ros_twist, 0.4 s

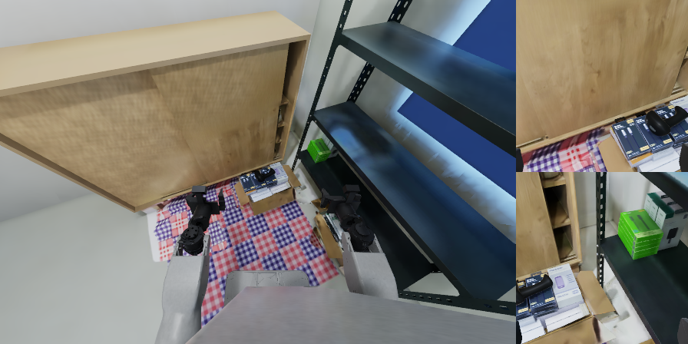R 450 -258 423, 93 -3 -37, -3 -100 0, 89. L 447 248 432, 94 -1 -35, -1 -100 -1, 89. Base. Camera 160 58 1031, 53 0 -85, 0 -100 0

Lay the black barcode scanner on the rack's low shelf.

right_twist: {linear: {x: 0.000, y: 0.000, z: 0.000}, angular: {x: 0.00, y: 0.00, z: 0.00}}
right_gripper: {position: 0.089}
left_twist: {linear: {x: 0.000, y: 0.000, z: 0.000}, angular: {x: 0.00, y: 0.00, z: 0.00}}
left_gripper: {position: 0.089}
cmd_vel: {linear: {x: 0.046, y: 0.022}, angular: {z: 0.047}}
